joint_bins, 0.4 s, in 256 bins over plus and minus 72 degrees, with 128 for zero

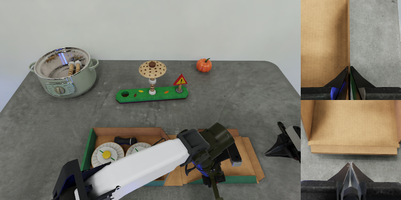R joints -37 123 94 -83 -28 -134, 308 -436 45, -1 57 -82, 100 1 -1, 0. L joints -62 145 132 -52 17 23, 233 -239 45, -9 -49 -87, -99 0 11, 3. Camera 73 -34 605, 65 0 -76, 0 -100 0

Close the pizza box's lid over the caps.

129 128 121 136 128 129 0 128 128 128 128 129 128 0
